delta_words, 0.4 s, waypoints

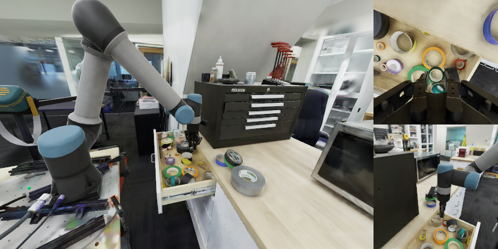R 42 395 671, -1 100 0, 61 1 -79, 29. Camera 462, 1 36 93, 100 -2 0

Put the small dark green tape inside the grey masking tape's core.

R right 98 up 32 near 120 tipaway 0 close 29
